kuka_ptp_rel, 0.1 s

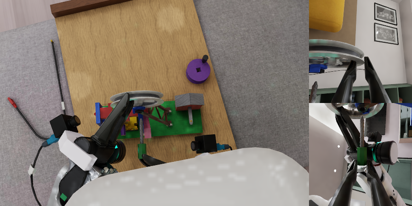R joints 11 -11 38 -27 102 13 17, 182 28 230, 57 75 35, 7 38 -92, 12. L joints -7 18 -21 -37 -125 17 7, 272 37 285, 70 -68 22, 3 33 94, 10. Camera 163 17 781, 19 -4 -98, -20 -98 0

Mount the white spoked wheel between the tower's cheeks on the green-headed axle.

R: GRIP(0.0)
L: PTP_REL {A1 0.28, A2 0.05, A3 -0.10, A4 0.15, A5 0.17, A6 -0.41, A7 0.16}
L: GRIP(0.0)
